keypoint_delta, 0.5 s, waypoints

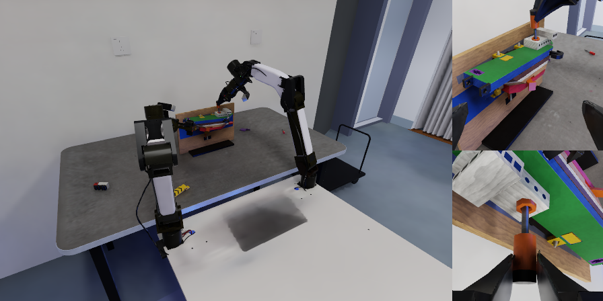R -36 408 1197, -62 76 20, -22 7 -97, 16. L -173 414 961, 41 23 88, 90 0 -43, 88. Camera 666, 0 49 87, 100 0 0

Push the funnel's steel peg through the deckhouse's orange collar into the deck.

R500508501497500484504498516 L500500500504500498495500502
